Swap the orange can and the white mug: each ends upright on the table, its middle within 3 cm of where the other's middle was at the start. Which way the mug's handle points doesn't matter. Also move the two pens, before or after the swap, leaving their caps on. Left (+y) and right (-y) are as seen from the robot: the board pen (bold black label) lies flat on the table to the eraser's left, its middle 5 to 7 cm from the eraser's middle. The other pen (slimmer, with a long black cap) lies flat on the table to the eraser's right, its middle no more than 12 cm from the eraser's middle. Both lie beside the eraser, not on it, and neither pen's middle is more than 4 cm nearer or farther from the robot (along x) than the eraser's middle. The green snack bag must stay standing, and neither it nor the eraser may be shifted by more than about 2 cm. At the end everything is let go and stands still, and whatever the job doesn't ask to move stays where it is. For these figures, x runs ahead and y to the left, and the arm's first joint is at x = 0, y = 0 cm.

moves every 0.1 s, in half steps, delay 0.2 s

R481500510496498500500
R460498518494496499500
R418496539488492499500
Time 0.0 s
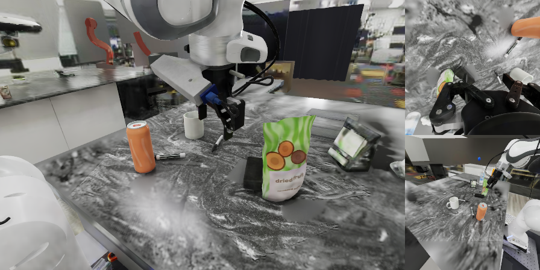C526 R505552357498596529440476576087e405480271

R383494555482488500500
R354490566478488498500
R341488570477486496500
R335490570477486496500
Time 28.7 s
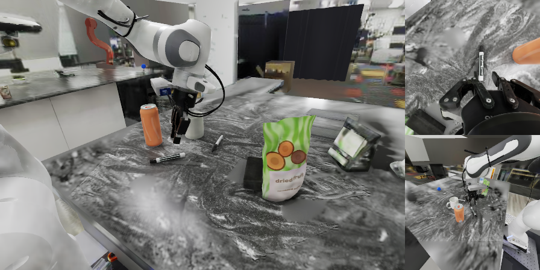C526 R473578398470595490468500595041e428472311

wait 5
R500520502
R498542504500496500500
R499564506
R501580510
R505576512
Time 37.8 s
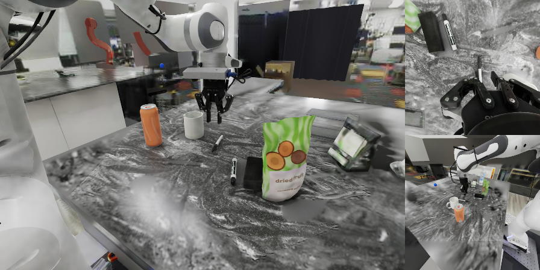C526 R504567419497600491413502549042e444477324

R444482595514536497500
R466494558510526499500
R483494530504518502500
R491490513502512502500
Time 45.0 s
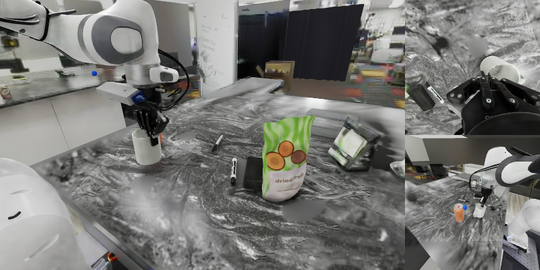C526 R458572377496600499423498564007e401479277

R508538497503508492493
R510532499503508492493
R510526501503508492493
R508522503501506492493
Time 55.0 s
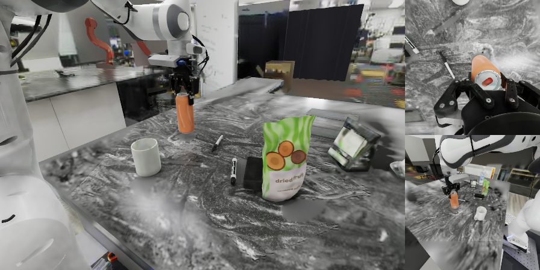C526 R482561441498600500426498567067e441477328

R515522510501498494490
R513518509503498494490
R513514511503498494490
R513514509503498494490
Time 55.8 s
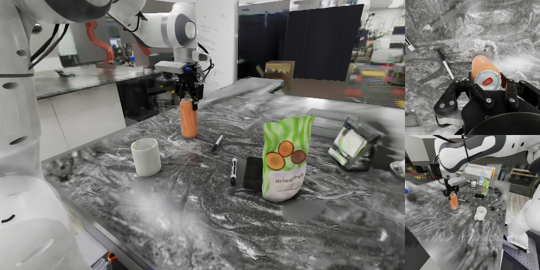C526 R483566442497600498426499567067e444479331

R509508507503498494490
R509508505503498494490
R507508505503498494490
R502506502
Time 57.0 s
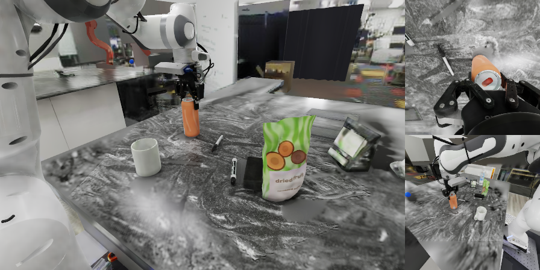C526 R484566444500600500425500566067e444479331

R502506496
R502506496
R502504496498502500521
R502500496498502500521
R502476496498502502521
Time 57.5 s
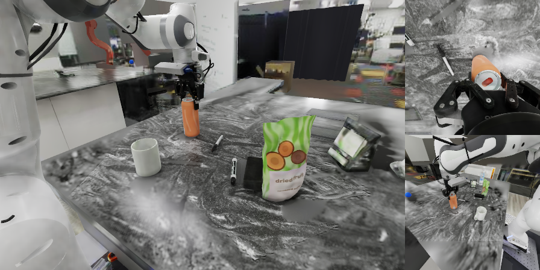C526 R484566444500600500425500566067e444479331

R500450498500502502515
R508400497498498502507
R513358491496494504500
R557358470491486509500
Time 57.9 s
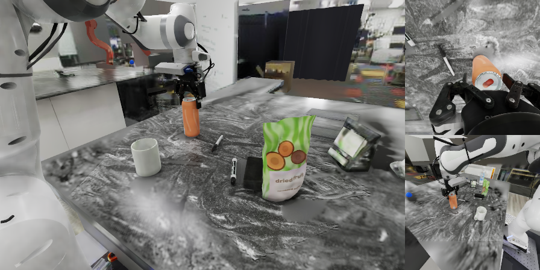C526 R485564444501600501425500566087e444479330

R599374451487478511500
R630436440485474514500
R646492440484472516500
R622568457482470518460
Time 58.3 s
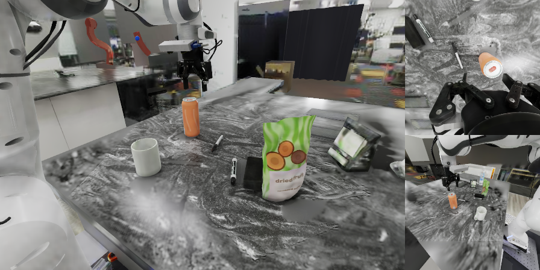C526 R496546437500600497420502560087e446480330

R592618472480470518460
R551648488480470516460
R526652501481470512462
R513624509487474507471
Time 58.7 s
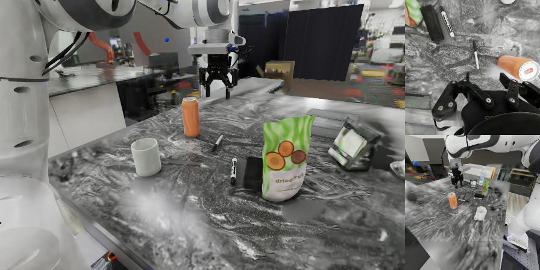C526 R513560429494599488412501548067e455484334

R505596510490478505480
R501548510494486503489
R501512508498492500500
R503490508
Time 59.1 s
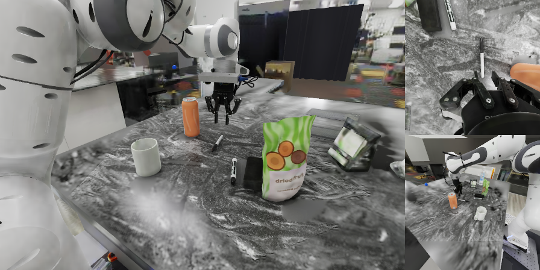C526 R514581429491598481408499538037e461489339

R503482506
R502482504
R502482504
R502482504
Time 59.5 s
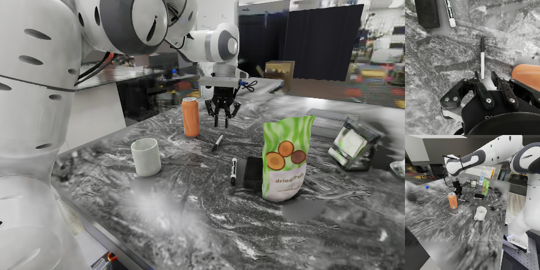C526 R514581429491598481407499538037e461490340

R502486502
R500492500
R498496496
R497500494
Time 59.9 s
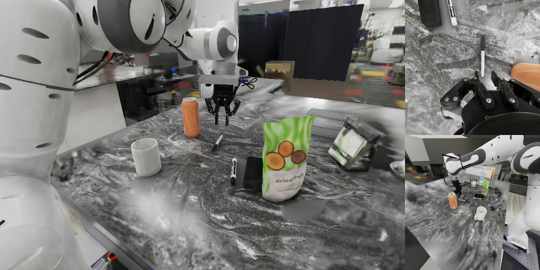C526 R515579430493598481407501537037e460490340

R495500494
R496500496
hold
hold
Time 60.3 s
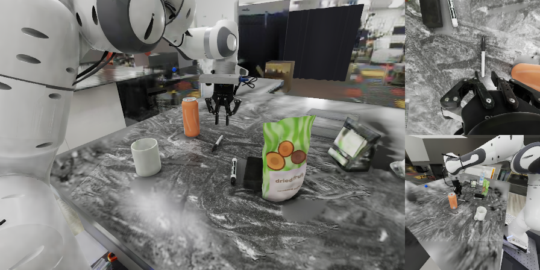C526 R515579430493598480407501537037e460490340

hold
hold
R498502504
R498502504
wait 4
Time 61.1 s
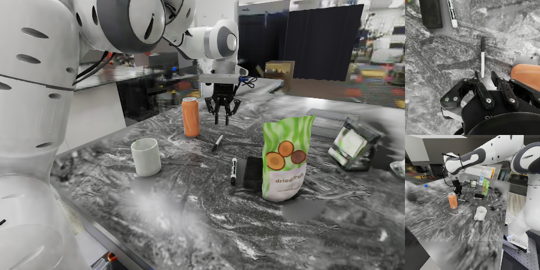C526 R515579430493598480407500537037e460490340

hold
R496522502500498500500
R492542505
R492564505500496500500
R496578504
R500574504
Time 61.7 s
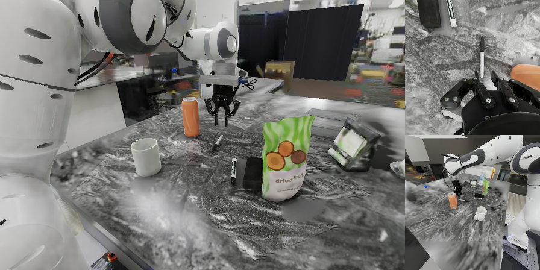C526 R513583430491597479407499536037e461491342

R504562502504496496500
R508544499504498496500
R510530497503498494500
R510518497503498494500
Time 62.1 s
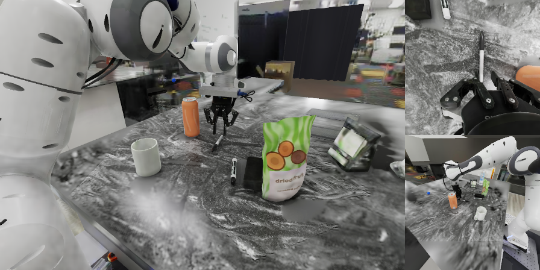C526 R512591431489597479407498536037e463493343

R510510497503498494500
R510508497503498494500
R510508497503498494500
R510508497503498494462
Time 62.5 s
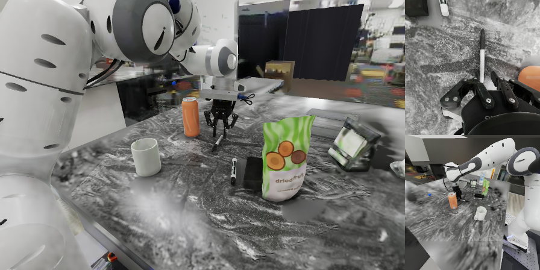C526 R513593431489597479407497535037e463494343

R510508497503498494462
R508506495501498494464
R505502493501498494473
R503498494500498496483
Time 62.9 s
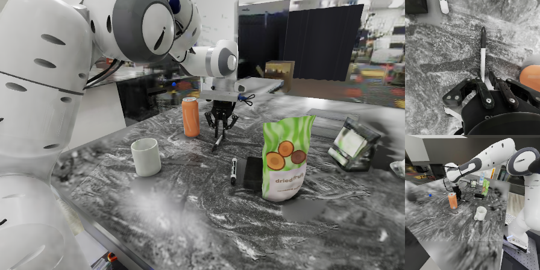C526 R513594431490598480406498535017e463493343

R497496494500500498490
R497472494500500498490
R500448496500500498490
R500420498
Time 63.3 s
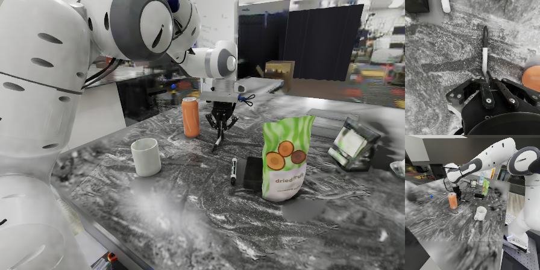C526 R514594431492598480406499534009e462492342

R498400496
R495420494
R494446499
R494476501497500506490
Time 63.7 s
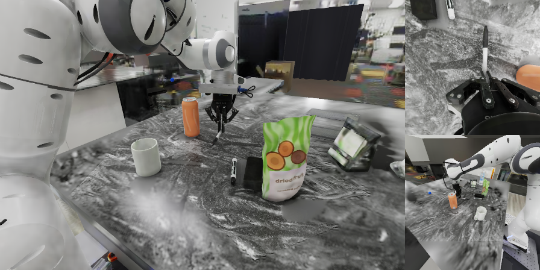C526 R515583430495598482406502534009e460490340

R494492501495502507490
R494498503495502509490
R494498503497502506490
R497498508499502506490
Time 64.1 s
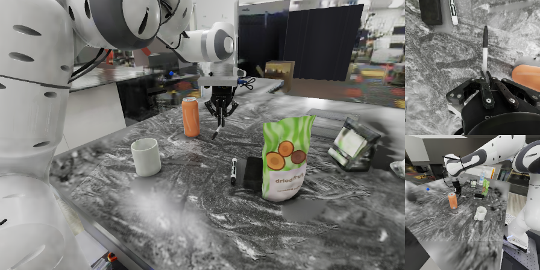C526 R514580429495598481406502534009e459489340

R497498510
R499500510
R499500506
hold
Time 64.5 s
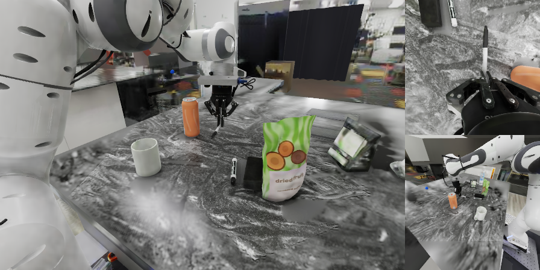C526 R514580430493598480406500535009e459490340

hold
hold
hold
hold
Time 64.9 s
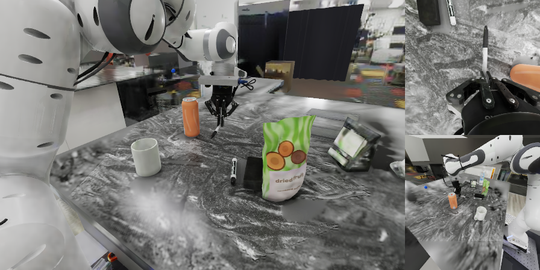C526 R514580431492598481406500535009e460490341

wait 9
R514498478500490502490
R528498461501480506490
R556496426504452516490
R577494395505426524490
R595494373501406532490
R600494364500396536490
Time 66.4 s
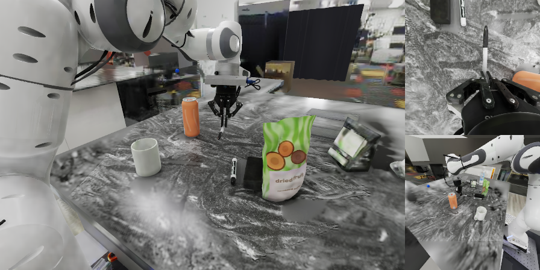C526 R520579423491598480401494515009e462489338

R600494366494390537490
R603494370490386533490
R605496376483384530490
R608502380479382528490
